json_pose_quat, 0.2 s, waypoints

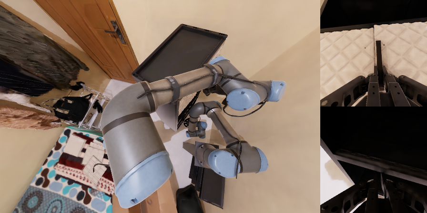R 308 -181 311, 11 70 -71, 98 -18 -2, 11. L 418 -180 1070, 41 61 -68, -83 56 0, 12. Camera 71 -20 1598, 31 15 -94, 18 -98 -10
{"right": {"position": [0.308, -0.181, 0.311], "rotation": [0.253, -0.713, -0.588, -0.286], "gripper": 0.011}, "left": {"position": [0.418, -0.180, 1.070], "rotation": [0.354, -0.429, 0.810, 0.187], "gripper": 0.012}}

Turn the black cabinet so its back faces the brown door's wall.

{"right": {"position": [0.308, -0.180, 0.310], "rotation": [0.249, -0.717, -0.587, -0.283]}, "left": {"position": [0.418, -0.180, 1.071], "rotation": [0.355, -0.428, 0.810, 0.186], "gripper": 0.000}}
